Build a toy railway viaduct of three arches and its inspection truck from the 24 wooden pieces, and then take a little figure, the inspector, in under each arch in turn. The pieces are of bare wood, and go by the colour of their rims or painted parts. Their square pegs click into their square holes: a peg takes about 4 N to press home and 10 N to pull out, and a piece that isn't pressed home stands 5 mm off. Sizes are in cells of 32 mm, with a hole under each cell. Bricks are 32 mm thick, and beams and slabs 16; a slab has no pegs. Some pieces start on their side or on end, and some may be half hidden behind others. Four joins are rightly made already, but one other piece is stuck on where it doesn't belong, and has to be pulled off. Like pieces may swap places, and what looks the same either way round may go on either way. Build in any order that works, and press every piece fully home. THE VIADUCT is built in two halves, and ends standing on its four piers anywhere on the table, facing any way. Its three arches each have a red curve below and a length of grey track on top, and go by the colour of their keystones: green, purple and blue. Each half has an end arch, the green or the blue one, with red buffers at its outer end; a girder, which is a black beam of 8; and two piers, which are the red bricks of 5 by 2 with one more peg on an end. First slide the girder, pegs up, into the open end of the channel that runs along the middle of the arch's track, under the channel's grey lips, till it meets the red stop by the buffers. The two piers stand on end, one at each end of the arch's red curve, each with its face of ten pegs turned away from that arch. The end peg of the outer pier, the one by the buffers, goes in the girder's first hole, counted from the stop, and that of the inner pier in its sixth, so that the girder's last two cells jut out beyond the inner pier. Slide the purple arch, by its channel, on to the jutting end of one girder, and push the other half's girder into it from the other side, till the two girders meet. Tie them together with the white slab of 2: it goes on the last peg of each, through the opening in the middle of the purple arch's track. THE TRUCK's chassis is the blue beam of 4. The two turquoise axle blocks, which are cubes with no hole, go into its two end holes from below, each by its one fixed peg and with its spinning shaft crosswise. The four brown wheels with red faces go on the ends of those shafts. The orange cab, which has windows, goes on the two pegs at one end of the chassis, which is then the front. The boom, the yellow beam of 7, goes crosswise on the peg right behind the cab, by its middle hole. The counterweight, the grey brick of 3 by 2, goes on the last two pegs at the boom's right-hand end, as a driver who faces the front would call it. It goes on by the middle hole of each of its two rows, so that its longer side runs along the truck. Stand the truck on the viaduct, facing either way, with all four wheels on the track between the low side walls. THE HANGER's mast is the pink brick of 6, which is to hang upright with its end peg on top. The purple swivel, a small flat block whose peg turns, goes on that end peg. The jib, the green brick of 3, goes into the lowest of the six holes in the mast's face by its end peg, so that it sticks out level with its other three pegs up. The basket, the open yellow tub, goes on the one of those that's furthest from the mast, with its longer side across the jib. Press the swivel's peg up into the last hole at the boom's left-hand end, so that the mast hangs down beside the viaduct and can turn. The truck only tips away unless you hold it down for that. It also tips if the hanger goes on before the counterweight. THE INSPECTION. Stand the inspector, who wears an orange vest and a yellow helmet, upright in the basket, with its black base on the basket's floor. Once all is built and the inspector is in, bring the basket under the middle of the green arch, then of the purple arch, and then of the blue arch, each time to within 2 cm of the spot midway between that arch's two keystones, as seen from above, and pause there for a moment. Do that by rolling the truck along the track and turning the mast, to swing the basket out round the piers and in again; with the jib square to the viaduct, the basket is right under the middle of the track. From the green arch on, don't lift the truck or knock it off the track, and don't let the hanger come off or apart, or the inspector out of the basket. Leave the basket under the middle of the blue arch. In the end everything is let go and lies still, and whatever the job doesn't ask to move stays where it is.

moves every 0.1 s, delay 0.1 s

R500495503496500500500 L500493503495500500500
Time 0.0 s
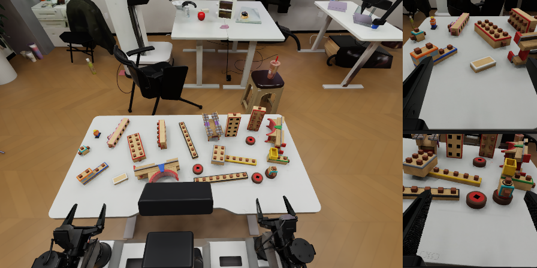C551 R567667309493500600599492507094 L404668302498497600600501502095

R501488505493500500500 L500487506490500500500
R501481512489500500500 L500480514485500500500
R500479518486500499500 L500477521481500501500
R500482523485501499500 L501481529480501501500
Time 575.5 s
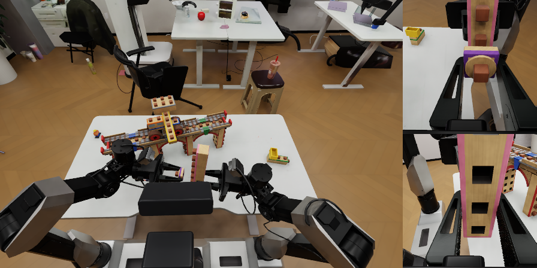C551 R499635315401494514513511598031 L487636317600505494494494400031

R495482520487508507490 L493494515507484496490
R495480521486508508490 L496495514507484496490
R495479520486507509490 L496495512508484496490
R496479519487507510490 L496494511508484496490
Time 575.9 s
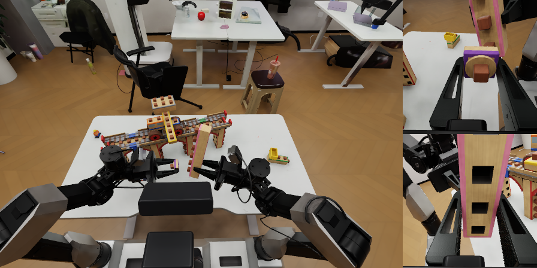C551 R497628323404488527522532592031 L484634324598500519519504402031

R497479518487507510490 L496494511507485497490
R498478518488506510490 L496494511507485497490
R498478517488506511490 L496493511508485496490
R499479517487506512490 L497494511508485496490
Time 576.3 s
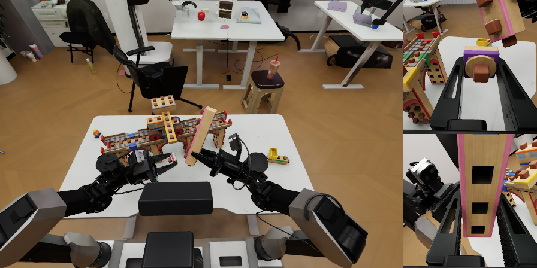C551 R496619330410482539524553581031 L481632330591493541542513410031

R498481515487505512490 L497495512508485497490
R499483515488505512490 L499495512507485497490
R499484515488505512490 L500496514506485497490
R499487516488505512490 L507496512504492498490
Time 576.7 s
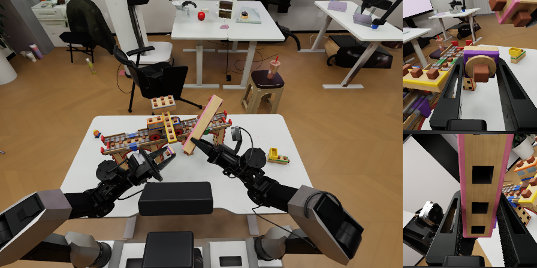C551 R496611337417476550519572567031 L479628336578483560562521425031

R499489515488504512490 L513497510502498499490
R498498516488504512490 L510497507
R498506517487504511490 L505498502
R496519516487504509490 L502498500
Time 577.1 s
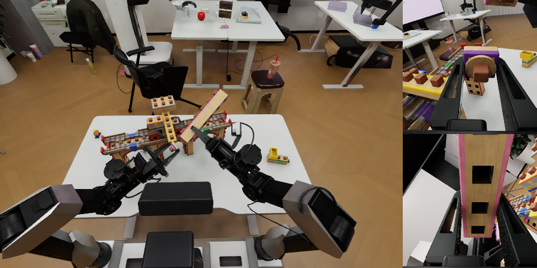C551 R495608343425472560509586551031 L481628339575481563566522428031

R496523514490503507490 L501497500
R496524510491502505490 L501498500
R498519508493502502490
R499515504496501501490
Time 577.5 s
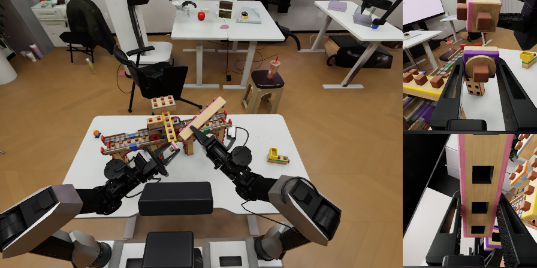C551 R494616349430475567503593538031 L482628339575481563566522428031

R501511503497501502490
R500512504496501502490
R500512503496501501490
R500511503497501501490
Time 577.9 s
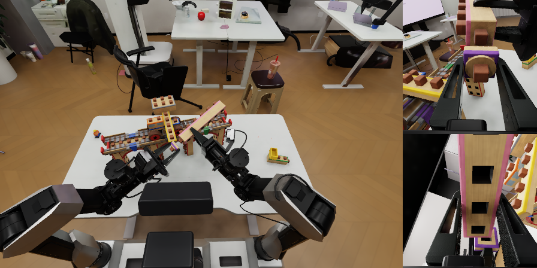C551 R493620350432476569500594533031 L482628339575481563566522428031

R500509502497501501490
R500509503497501501490
R500509502498501501490
R501506501
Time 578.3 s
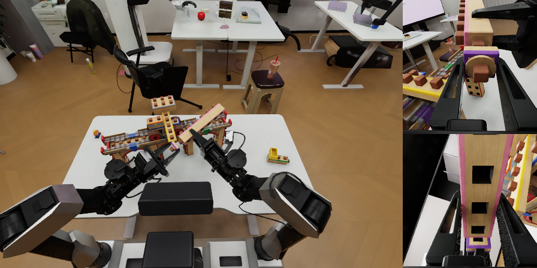C551 R493622351433477570499595530031 L482628339575481563566522428031

R501504500
R501502500
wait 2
L502500501499499500490
L503500503
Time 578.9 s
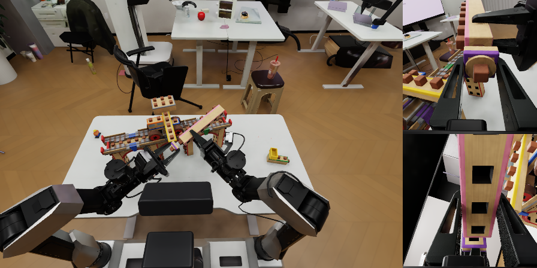C551 R493624351433477571499595530031 L482628339575480563566522429031

L504500503
L505503504499499500490
L503503503
L502502501
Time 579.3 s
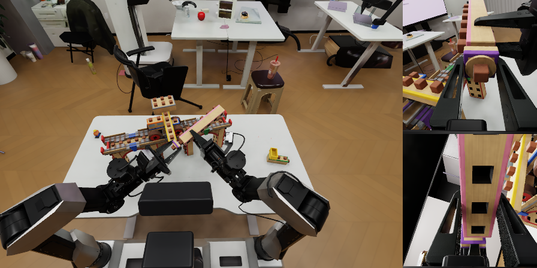C551 R493624351433477571499596530031 L483628341574480565567522429031

hold
hold
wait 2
L501501501499501500490
L502501502499502500490
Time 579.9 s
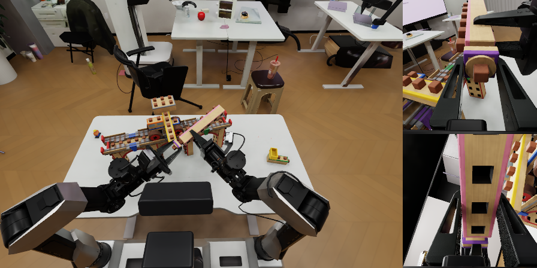C551 R493624351433477571499596530031 L484628341574480565567521429031

L503501503
L503501504
L502502502
L501502501
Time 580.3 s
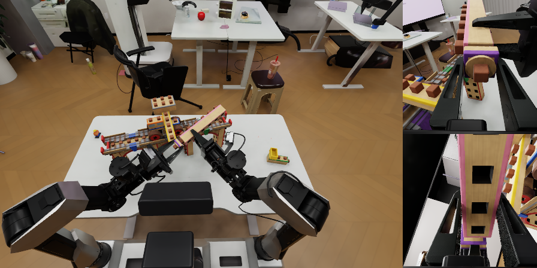C551 R494624352434477572499596530031 L484627341575480563566521428031

R498500499 L501502501
R498500499 L500502501
R498501499 L500502501
R498501499 L501502501
R498501499 L501502501
hold
R498501498
R498501499
R498500499
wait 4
L498502501
L496504502
L497503501
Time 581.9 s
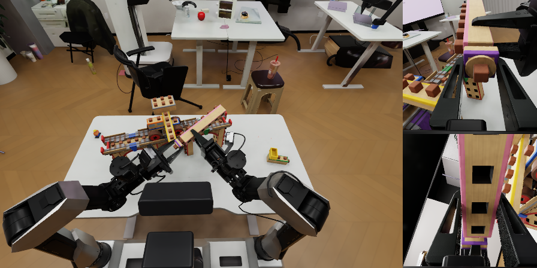C551 R494624351433478571499596529031 L484628342575481563566521428031

L500501499
R504499502 L499498500
R503499502 L497497502
R503498502 L498498501
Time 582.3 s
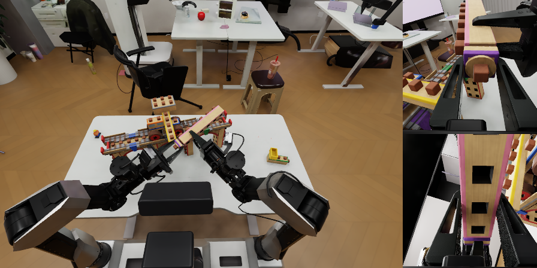C551 R493624351433478571499596529031 L484629342575481563566521428031

R503498501 L500499501
R502499501
R502499501
L498499500
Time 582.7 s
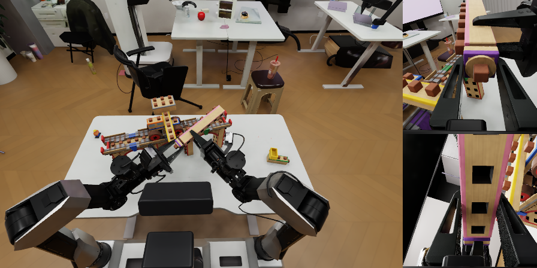C551 R493624351433478571500596529031 L485628342575481563566521427031

L498499499
L499498499
L499498499
hold
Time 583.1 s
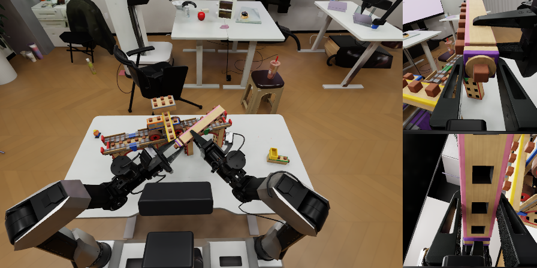C551 R493624351433478571499596529031 L485628342575481563566521428031

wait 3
R497502498499498499490 L501499501
R493504495499496499490 L503498502
R491505493499495498490 L503497502500500499490
R488507491499494497490 L504495502
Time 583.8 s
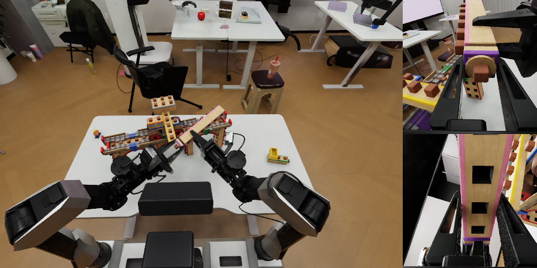C551 R493624351432478570499596529031 L485628342575481563566521428031

R486509489499493497490 L505496503
R482511487498491496490 L505495504501501499490
R482510487499491497490 L504496504
R482509487499491497490 L503497503
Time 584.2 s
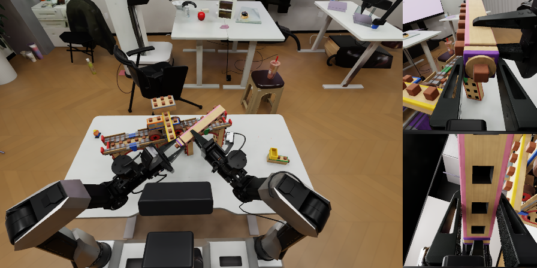C551 R494624351433478570499596529031 L486628343575481563566521428031

R486508490499493497490 L502498502
R489506492499495498490 L502499502
R491505494499497498490 L502500502
R493504496499498499490 L501500502
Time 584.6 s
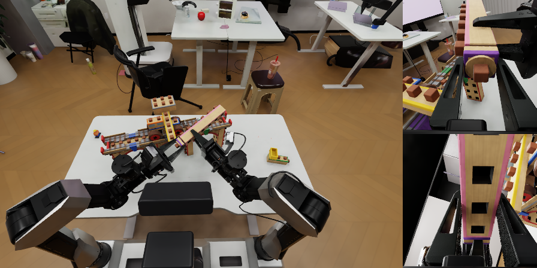C551 R494624351433477570499596530031 L486627343575480563566521428031

R494503497499498499490 L501500501
R496503499500499499490 L500501501499500500490
R498502500500500499490
R499501501500501500490 L500500500
R499502501
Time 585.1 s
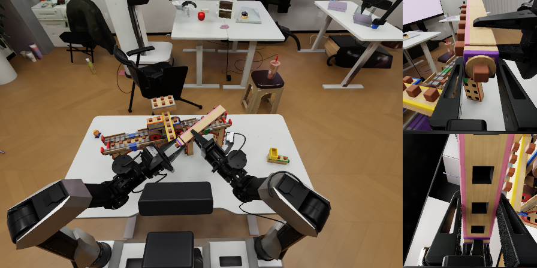C551 R494624351433477571499596529031 L486628343575480563566521428031

R499501501
hold
hold
R499502501
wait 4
R495503496499497499490 L501498500
R490505492499494498490 L503497500501499499490
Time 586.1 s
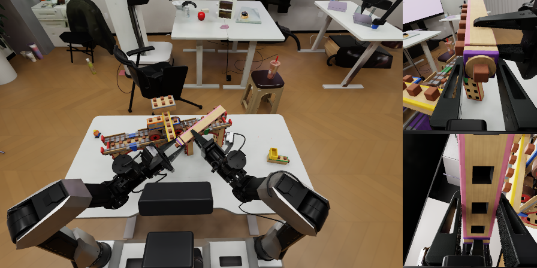C551 R494624351434477571499596529031 L486628343575481563566520428031

R487508489499492497490 L503496501501498498490
R483509486498490496490 L504496502
R479510482498488496490 L505495502501499498490
R476511478498486496490 L505495502501498498490
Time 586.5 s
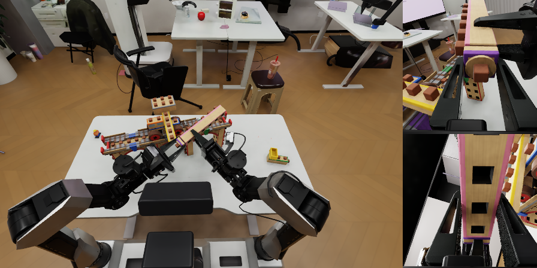C551 R494624352433478571499596529031 L486628343574481564567520429031

R476511479499486496490 L504494502500500500490
R476511479499487496490 L503493503499503503490
R476511479498487496490 L502495503501506501490
R476512479498487496490 L501496504503506498490
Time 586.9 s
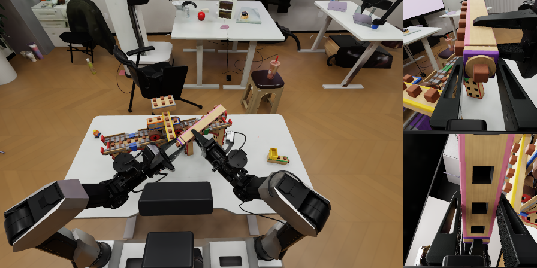C551 R494624352433478570498596529031 L486627343575484564566521427031

R476512479498487496490 L502498503504502495490
R476512479499487496490 L503499502504498493490
R476512479499487496490 L504498501501495496490
R477512479498488496490 L505497500498494500490
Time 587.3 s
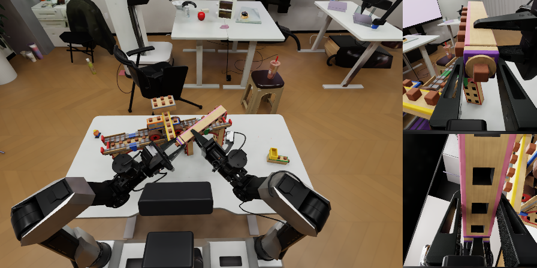C551 R494624352432478570499596530031 L486627344575478562566521427031

R482508483499491497490 L503496499499498501490
R486505487499493498490 L502496500500502500490
R489504491500495499490 L501498501
R492502493500497499490 L500499501500502500490
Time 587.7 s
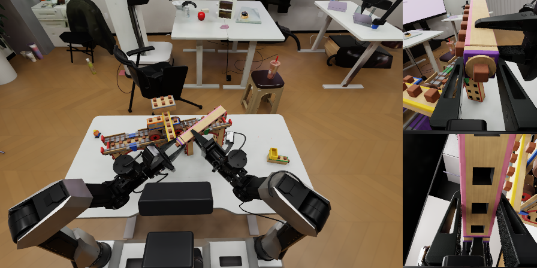C551 R494624351432478570498596529031 L486627344574480564567520429031

R492503493500497499490
R494502495500497499490
R496501497500498499490 L501499500
R498500498500500500490 L501499500
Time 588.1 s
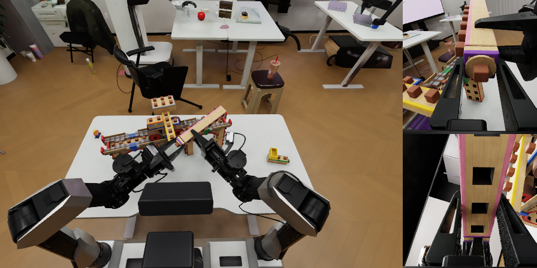C551 R494624351433477571498596529031 L486627344575480563566520428031

R500500500500501500490 L500501501
R501500501
hold
hold
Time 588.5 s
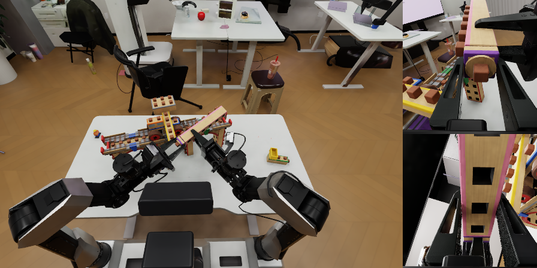C551 R494624352434478571498596529031 L486627344575480563566520428031

hold
hold
R496503496500498499490 L501500500
R491505492499495498490 L502499501500502500490
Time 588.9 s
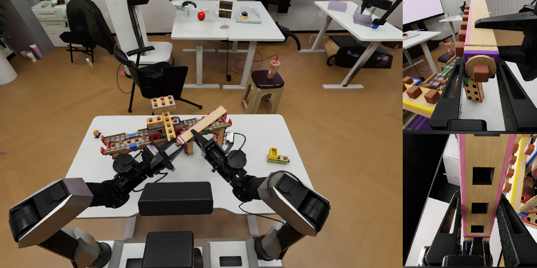C551 R494624352433478571498596529031 L486627344575480563566520428031

R487507489499493497490 L503498502
R484509486498490497490 L503498503
R480510483498488496490 L504497504500502499490
R476511479498486496490 L504496504
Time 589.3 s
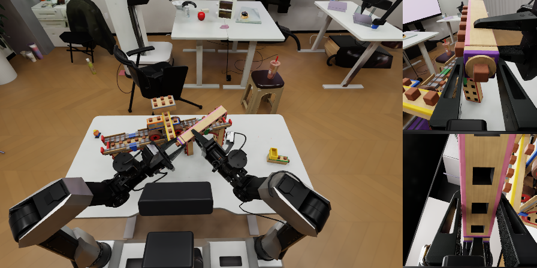C551 R494624352433478571498596528031 L487627344577481561564520426031

R476510480499487496490 L504496504
R476510479499487497490 L505496503
R476510479499487497490 L505496503
R476510479499487496490 L505496503
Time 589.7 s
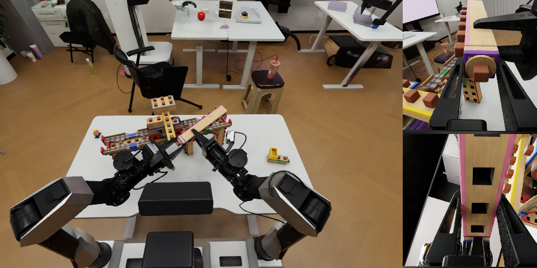C551 R495624352433478571499596528031 L487627345577481561564520426031

R481508483499490497490 L503498502
R484506487499493498490 L501498501
R487504489499495499490 L500499501
R489502491500496499490 L499499500
